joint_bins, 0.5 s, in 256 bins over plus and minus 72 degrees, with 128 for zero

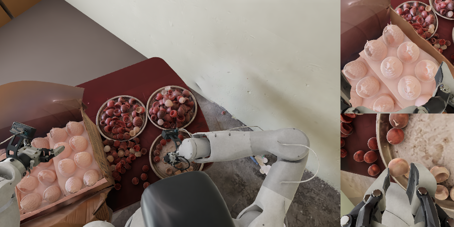R joints 22 -59 -34 -120 78 35 11, 314 17 83, 8 47 -88, 16 -88 -45, 25. L joints 128 -29 -162 -118 -7 -19 -76, 360 439 342, 75 -30 -58, -39 -92 -2, 126. Camera 43 17 1169, 42 -3 -91, -9 -100 -1

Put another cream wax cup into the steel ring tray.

136 141 120 130 113 128 150 0 128 128 128 128 128 128 128 255
